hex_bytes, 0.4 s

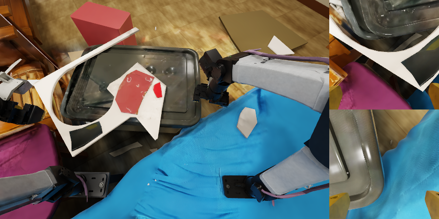R 186 520 267, 5 100 8, 97 -3 -24, 79. L -467 429 180, 8 97 24, 97 -2 -25, 90. Camera 574, 0 91 40, 100 0 0

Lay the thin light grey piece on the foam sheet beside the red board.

7A0A607FA7F57AC92A26F8008008008008008000CE
